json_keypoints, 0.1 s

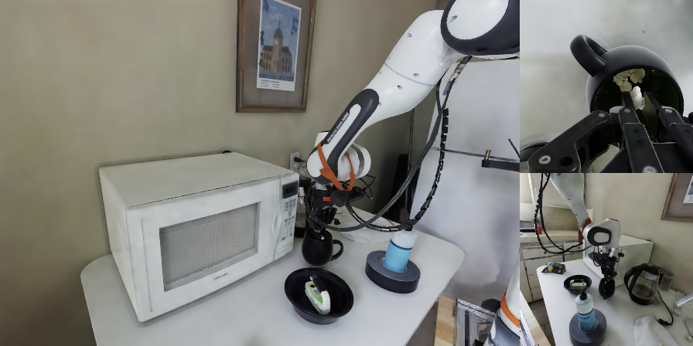R 469 -181 113, -3 0 -100, 22 98 -1, 17. Camera 173 548 544, 59 -76 -28, -78 -62 4
{"arm": {"points": [472.5, -180.2, 232.7, 465.2, -198.6, 113.0, 473.2, -162.6, 112.6]}}

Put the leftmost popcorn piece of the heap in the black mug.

{"arm": {"points": [475.1, -180.7, 202.0, 471.2, -198.8, 81.9, 479.0, -162.4, 82.0]}}
